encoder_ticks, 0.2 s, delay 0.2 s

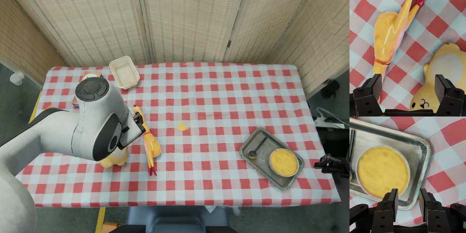R joints -18 -6 -26 -145 12 136 -69, 340 -526 172, 9 17 -98, -46 -87 -20, 25. L joints -13 -8 2 -143 1 135 83, 447 168 200, 0 0 -100, -66 75 0, 60. Camera 246 -14 864, 38 2 -92, 2 -100 -2
1844,1975,1755,397,2180,3592,1268,25,1899,1956,2076,420,2059,3586,2990,60

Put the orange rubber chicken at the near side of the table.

1845,1978,1755,398,2179,3592,1269,25,1885,2043,2075,470,2049,3621,3097,60
